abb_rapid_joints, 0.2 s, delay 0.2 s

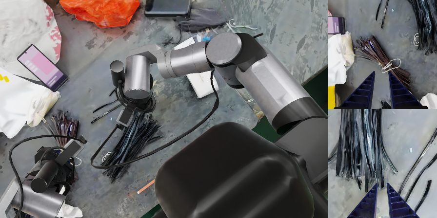R joints -71 -24 85 -61 -84 56 -154, 364 -29 26, -12 22 -97, 89 45 -1, 21. L joints -41 78 -62 -119 51 47 107, 358 236 135, 33 -23 -91, -94 -17 -30, 29. Camera 145 20 1173, 14 -10 -99, -60 -80 0
T_ROB_R: MoveAbsJ [-71.0,-24.1,85.1,-61.4,-84.4,56.4,-154.2], vmax, fine, tool0;
T_ROB_R: g_MoveTo 21.1;
T_ROB_L: MoveAbsJ [-41.4,77.9,-62.0,-119.2,51.0,46.7,107.3], vmax, fine, tool0;
T_ROB_L: g_MoveTo 29.0;

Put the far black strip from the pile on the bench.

T_ROB_R: MoveAbsJ [-71.0,-24.2,85.1,-61.2,-84.3,56.4,-154.4], vmax, fine, tool0;
T_ROB_L: g_MoveTo 29.6;
